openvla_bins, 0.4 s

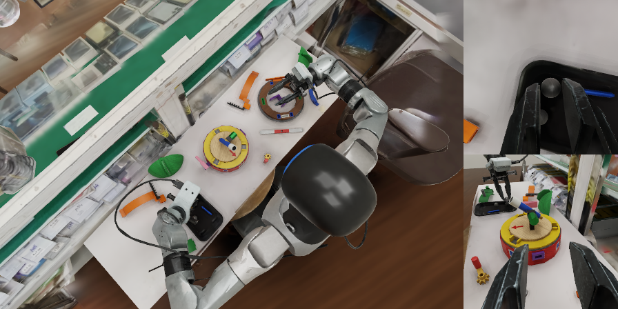R 126 -165 823, -85 52 4, -50 -84 21, 31. L -120 137 858, 25 -22 94, 87 49 -12, 15. Camera 919, 0 -24 -97

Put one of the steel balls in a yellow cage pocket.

128 128 128 128 128 128 98 150 76 102 143 124 206 0
